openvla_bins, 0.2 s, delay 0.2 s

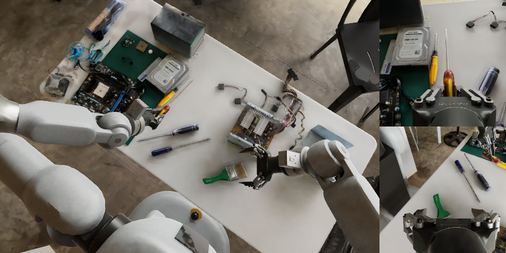R 162 134 994, -64 16 75, 6 -97 26, 95. L -105 -50 1140, 38 -20 90, 74 64 -17, 22. Camera 1148, 0 -26 -97

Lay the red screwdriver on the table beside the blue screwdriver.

128 128 128 128 128 128 237 135 147 122 128 134 149 0
